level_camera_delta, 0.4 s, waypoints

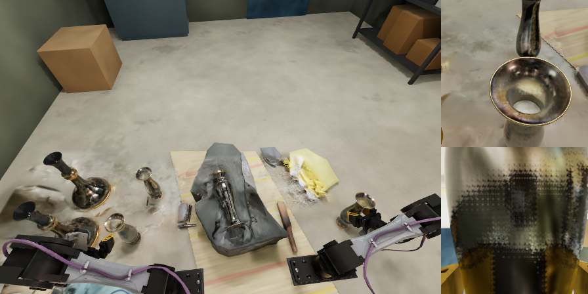R 627 974 382, -35 51 79, -92 -3 -38, 63. L -510 835 246, 15 41 90, 99 0 -16, 92. Camera 1118, -2 77 64, 100 3 0

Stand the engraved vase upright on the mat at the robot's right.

R498503498501500502459 L503503498498500498501
